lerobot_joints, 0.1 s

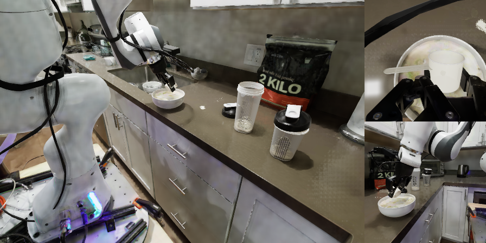R joints 82 -14 -60 -145 -57 154 -105, 491 205 97, 46 -1 -89, -7 -100 -3, 45. Camera -23 -491 408, 56 66 -50, 76 -65 0
{"j1.pos": 82.0, "j2.pos": -14.2, "j3.pos": -59.7, "j4.pos": -145.3, "j5.pos": -56.9, "j6.pos": 154.3, "j7.pos": -105.3, "grip.pos": 52}

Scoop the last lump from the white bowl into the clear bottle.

{"j1.pos": 81.7, "j2.pos": -14.5, "j3.pos": -59.5, "j4.pos": -145.3, "j5.pos": -56.7, "j6.pos": 153.7, "j7.pos": -105.2, "grip.pos": 6}
